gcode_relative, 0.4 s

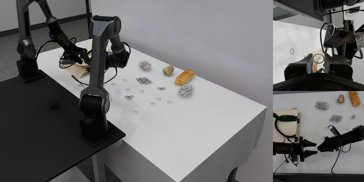R 210 71 164, -25 89 -38, 8 41 91, 21. L 205 107 177, 12 -93 -35, -96 -19 19, 41. Camera -383 -967 727, 56 64 -52, 75 -66 0

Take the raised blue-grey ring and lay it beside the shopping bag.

T1 G91 G1 X0.0 Y0.0 Z0.0 A0.0 B0.0 C0.0 S16.0
T2 G91 G1 X2.4 Y-11.9 Z-5.2 A0.0 B0.0 C0.0 S40.1
